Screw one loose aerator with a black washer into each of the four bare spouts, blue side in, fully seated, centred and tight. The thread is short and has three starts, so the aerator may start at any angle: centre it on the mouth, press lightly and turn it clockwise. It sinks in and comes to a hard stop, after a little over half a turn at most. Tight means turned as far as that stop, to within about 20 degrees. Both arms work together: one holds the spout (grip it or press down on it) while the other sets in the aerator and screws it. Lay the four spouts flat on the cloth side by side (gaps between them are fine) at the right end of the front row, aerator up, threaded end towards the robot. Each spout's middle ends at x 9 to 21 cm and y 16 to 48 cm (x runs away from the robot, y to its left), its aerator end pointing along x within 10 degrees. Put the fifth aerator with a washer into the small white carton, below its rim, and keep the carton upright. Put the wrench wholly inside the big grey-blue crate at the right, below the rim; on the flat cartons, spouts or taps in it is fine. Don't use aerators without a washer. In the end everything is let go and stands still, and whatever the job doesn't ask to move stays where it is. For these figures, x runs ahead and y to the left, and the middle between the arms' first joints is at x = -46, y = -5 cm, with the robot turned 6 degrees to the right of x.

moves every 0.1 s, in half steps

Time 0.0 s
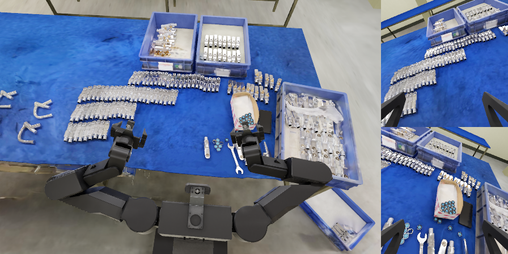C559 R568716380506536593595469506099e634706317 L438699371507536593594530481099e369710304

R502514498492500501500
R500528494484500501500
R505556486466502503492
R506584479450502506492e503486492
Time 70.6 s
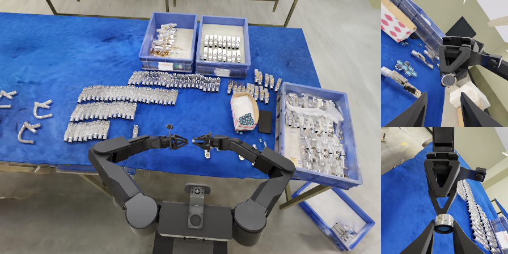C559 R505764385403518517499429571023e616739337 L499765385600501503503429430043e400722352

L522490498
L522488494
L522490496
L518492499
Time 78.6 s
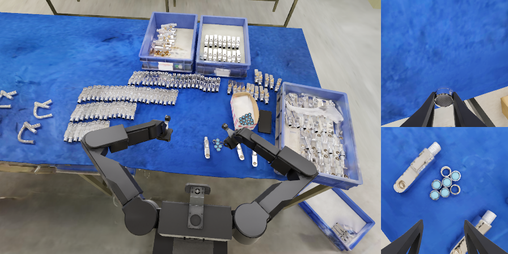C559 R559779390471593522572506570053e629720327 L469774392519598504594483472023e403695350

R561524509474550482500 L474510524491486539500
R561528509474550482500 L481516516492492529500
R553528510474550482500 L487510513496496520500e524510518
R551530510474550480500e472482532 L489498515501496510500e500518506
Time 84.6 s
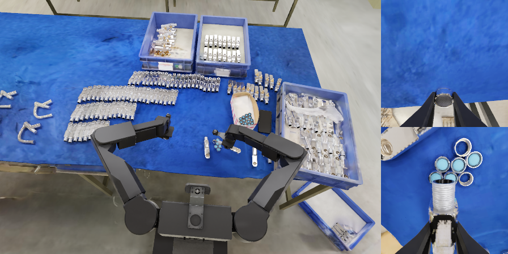C559 R557788387499600499539501592028e613708342 L466776395500600499597500477023e409697355

R447488494500434498490
R448488500502434498490
R446488500502434500490
R448492500502436500490
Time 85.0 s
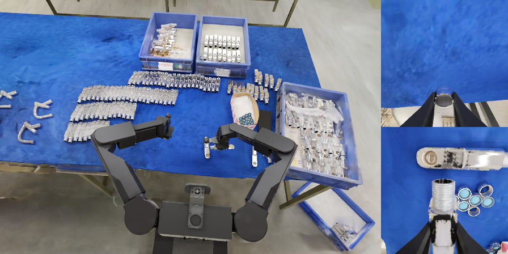C559 R546788385500600499489501599028e604707349 L466776395500600499597500477023e409697355

R448492500502436500490
R442492501502434502490
R440498497500434502490
R437502493498436502490
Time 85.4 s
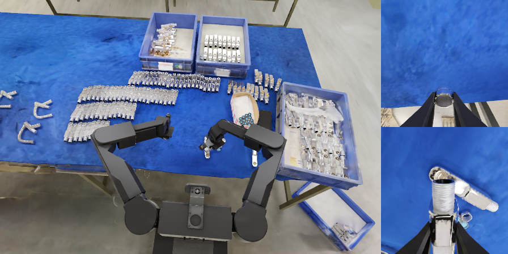C559 R536785385501600502442499581028e594709354 L466776395500600499597500477023e409697355

R437510489496436502490
R435512487496434502490
R429512490496436506490e449538520
R424512484495434508490e439474519
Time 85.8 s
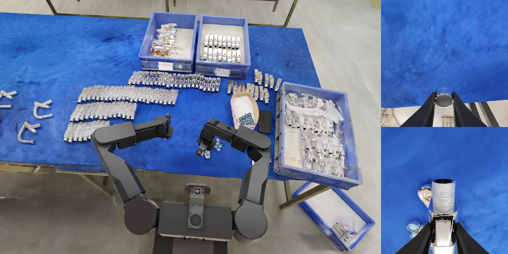C559 R525791385499600499413499549028e584718358 L466776395500600499597500477023e409697355

R436500477500422500490
R431494471502414498490
R447508470503418490490
R458526475499428492490
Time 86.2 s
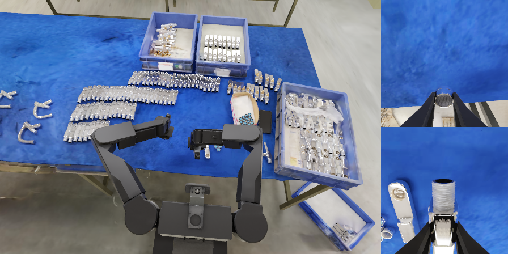C559 R510791383497600501400497495028e568702361 L466776395500600499597500477023e409697355

R478534482498452494490
R487534487500472496490
R498524494500488498490
R504522494
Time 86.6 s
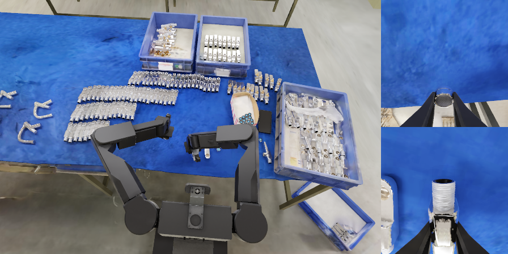C559 R507796381499600501403499476028e562700361 L466776395500600499597500477023e409697355

R504514494
R502510496e506514502
R504506498e506512502
R502506494
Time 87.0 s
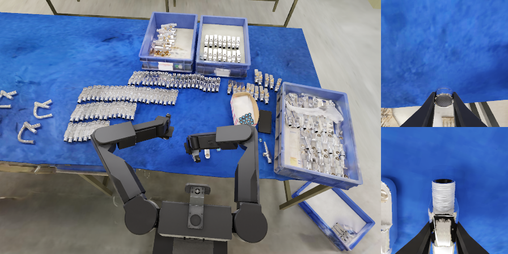C559 R507797381500600501403500475028e562702361 L466776395500600499597500477023e409697355

R502502496
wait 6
R502508498 L500500500500500500490
R502516500
R502522498
